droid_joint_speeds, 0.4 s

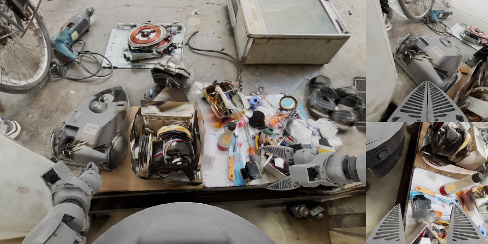R joints -41 -67 -37 -86 -5 16 44, 461 -285 149, 28 46 -84, 92 12 37, 120. L joints 73 -6 -8 -119 -36 43 35, 471 304 153, 65 21 -73, 55 -80 25, 0. Camera 260 2 827, 49 -1 -87, -1 -100 0

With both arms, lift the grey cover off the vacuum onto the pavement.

[0.09, 0.08, -0.05, 0.15, -0.07, 0.07, 0.04, 0.01, 0.05, 0.07, 0.02, 0.00, -0.07, -0.06, -0.01, 1.00]
